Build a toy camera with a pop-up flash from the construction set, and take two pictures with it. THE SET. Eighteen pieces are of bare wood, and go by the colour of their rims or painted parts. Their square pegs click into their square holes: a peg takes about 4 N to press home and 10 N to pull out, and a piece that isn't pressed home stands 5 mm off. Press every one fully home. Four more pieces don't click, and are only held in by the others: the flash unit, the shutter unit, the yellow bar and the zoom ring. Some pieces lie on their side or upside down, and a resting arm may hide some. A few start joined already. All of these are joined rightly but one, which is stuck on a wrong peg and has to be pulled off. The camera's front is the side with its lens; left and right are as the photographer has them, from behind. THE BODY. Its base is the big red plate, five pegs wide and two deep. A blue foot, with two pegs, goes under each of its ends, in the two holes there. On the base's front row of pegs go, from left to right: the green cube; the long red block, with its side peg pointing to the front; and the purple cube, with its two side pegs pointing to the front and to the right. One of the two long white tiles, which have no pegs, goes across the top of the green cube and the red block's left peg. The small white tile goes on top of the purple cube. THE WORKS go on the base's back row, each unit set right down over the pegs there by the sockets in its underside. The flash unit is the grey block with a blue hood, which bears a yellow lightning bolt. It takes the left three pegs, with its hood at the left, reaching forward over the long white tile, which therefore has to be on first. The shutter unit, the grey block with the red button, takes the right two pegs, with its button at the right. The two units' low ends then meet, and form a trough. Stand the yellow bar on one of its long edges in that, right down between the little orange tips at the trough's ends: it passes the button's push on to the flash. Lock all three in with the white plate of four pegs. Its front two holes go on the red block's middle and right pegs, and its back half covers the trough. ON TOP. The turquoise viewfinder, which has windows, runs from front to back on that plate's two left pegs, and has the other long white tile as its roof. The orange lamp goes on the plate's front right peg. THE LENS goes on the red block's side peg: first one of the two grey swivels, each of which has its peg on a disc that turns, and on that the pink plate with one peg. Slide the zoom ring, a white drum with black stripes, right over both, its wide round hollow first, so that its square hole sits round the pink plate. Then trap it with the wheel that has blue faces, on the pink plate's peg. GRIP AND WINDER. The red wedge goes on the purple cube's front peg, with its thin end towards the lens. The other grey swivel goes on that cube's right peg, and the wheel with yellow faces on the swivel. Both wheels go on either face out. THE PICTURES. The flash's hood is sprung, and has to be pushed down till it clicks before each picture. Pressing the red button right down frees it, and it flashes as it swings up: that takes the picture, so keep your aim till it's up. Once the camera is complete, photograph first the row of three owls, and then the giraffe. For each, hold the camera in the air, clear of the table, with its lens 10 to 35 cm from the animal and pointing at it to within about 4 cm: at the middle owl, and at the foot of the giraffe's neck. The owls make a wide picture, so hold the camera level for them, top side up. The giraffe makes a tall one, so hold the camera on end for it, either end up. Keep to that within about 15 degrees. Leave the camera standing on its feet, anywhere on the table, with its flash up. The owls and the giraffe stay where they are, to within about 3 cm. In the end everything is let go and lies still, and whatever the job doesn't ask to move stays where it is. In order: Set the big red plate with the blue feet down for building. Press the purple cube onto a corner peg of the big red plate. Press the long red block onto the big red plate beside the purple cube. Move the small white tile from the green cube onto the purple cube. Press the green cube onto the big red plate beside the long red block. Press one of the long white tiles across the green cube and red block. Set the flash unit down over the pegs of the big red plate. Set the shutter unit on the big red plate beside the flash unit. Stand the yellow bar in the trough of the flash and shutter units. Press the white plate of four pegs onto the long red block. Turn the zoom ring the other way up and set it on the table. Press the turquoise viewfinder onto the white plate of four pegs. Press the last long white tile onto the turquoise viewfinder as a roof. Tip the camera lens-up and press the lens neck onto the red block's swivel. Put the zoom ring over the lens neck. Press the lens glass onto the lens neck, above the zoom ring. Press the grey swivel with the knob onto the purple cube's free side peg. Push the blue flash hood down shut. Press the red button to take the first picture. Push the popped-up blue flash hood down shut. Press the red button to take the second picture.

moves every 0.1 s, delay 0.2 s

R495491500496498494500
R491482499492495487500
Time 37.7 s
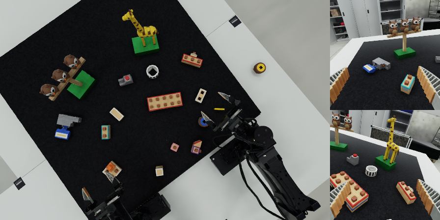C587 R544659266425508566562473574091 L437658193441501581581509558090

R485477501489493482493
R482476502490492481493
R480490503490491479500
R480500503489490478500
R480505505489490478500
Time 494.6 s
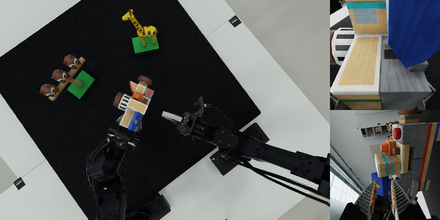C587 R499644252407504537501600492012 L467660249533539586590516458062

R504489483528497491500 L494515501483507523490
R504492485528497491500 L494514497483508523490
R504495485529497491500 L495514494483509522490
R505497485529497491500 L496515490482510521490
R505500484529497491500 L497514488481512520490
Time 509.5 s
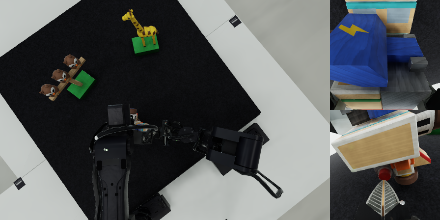C587 R481687236402522502508526596000 L459660240477597510486506401062

R501501502476514503500
R501501503475515504500
R502501504475515504500
R502502505474515503500
R500501506481512502500
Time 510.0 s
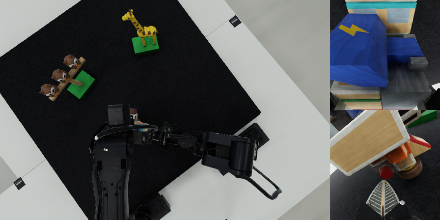C587 R480689234403521509518548586000 L459660240477597510486507401062

R497500506488508502500
R494500506493505501500
R492502505496503500500
R496504503497502498500
R499507502498501497500
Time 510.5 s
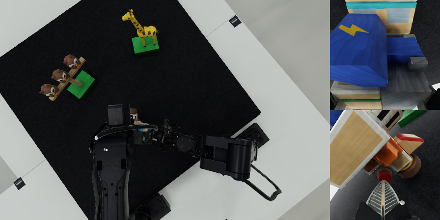C587 R479688235403519516525563574000 L459660240477597510486507401062

R502508502499501497500
R502507501
R502506501
R502504501
R501503501
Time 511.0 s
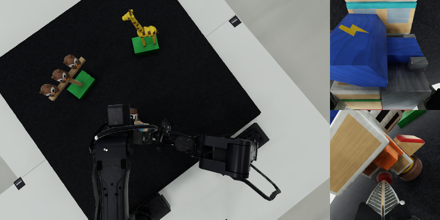C587 R478688236403519517525564573000 L459660240477597510486507401062

R501503501
R501503501
R501502501
hold
hold
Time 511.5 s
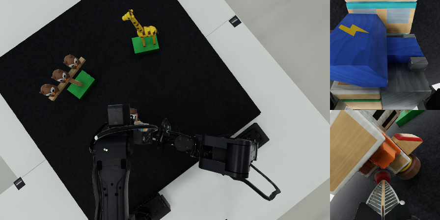C587 R478689236404520517526564572000 L459660240477597510486507401062

R497501501
R493501501
R490500502
R489500502
R490501502 L501501500
R491503502 L502501500
R491503502 L503501499500501499490
R491502502 L505501499500501497490
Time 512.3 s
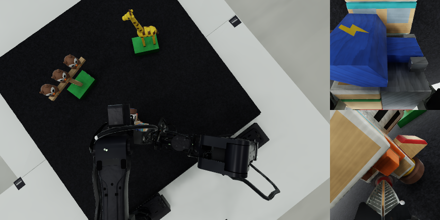C587 R475689236404520517526564572000 L459660240476597510486506401062

R491503501 L507502499500501496490
R491502501 L509502499499501495490
R493501501 L510503499499501495490
R495500500 L511503498499501494490
R495499500 L511502498499501494490
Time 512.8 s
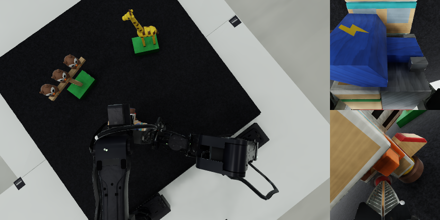C587 R472690237404521518527564572000 L458660240474596510486507401062

R495498500 L511502498500501494490
R495498500 L511502498500501494490
R496498500 L511502498499501494490
R498498500 L510502498499501494490
R498497500 L510501498500501495490
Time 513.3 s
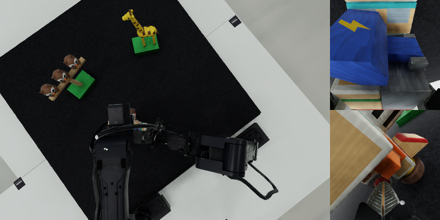C587 R472690237404521518528564572000 L458660240474596510486506401062

R498497500 L509501498500501495490
R498496500 L509501498499501495490
R498496500 L509501498499501495490
R498496500 L508501498500501495490
R498496500 L508501498500501496490
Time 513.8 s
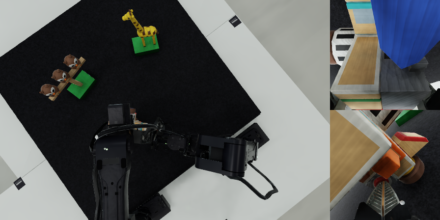C587 R472691237404522518528564572000 L458660240474596510486506401062

R498496500 L507501498500501496490
R498495500 L506500498500501497490
R498495501 L506500498
R498494501 L505500498
R498494501 L505499498
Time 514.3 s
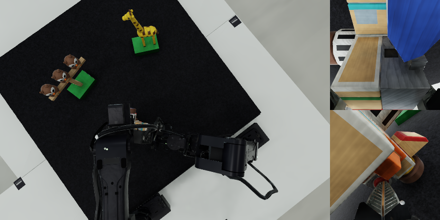C587 R472691237404523518528563572000 L459661240476597510486507401062

R498494500 L504499498
R498493500 L504499498
R498493500 L504499498
R498493500 L504498498
R498493501 L503499498
R498494500 L503499499
R498494500 L503500499
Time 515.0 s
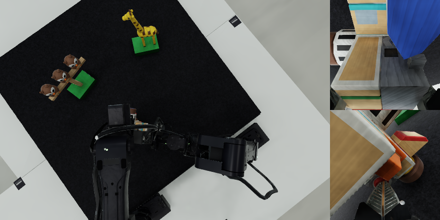C587 R472691237404523518529563572000 L459661240477597510486507401062

R499494500 L503500499
R499494501 L503500499
R499494500 L503500499
R499494500 L503500499
R499495500 L503500499
R499495501 L503500499
R499495500 L503500499
R499495500 L503501499
R499495500 L503501499
R499495501 L503501499
R499495501 L503501499
R499496500 L503501499
R499496500 L503501499
R499496500 L503501499
R499496500 L503501499
R511495498 L499501499499500500490
R523494497 L495500499499499502490
R535494496 L496500499
R542493495 L493499500499499504490
R541489506501500499500 L485498501500498507490
R539484518502501498500 L477497502501497510490
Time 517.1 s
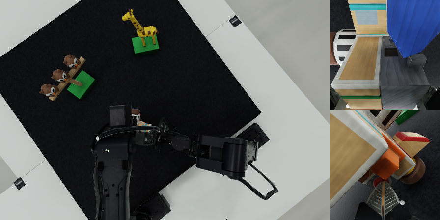C587 R477691236404522517527564572000 L463661240483598510484507402062

R536482526504501497500 L471497504501496512490
R533493531507501489500 L468496505502496514490
R529497538510503485500 L465499499499496516490
R525505534510503483500 L466501495496496517490
R523505538511504481500 L468503488493497517490
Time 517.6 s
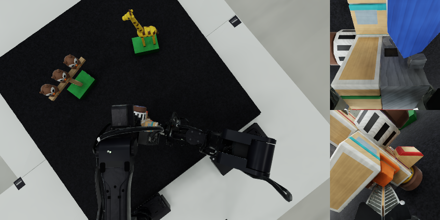C587 R488683243404522517527561574000 L467660242491598515484514402062

R521505543512505478500 L471504484491498516490
R519517528507502476500 L476503493495498514490
R526532517503499469500 L480499510503498512490
R532542514500498463500 L484497518507498510490
R531539509499498466500 L487496519508498508490
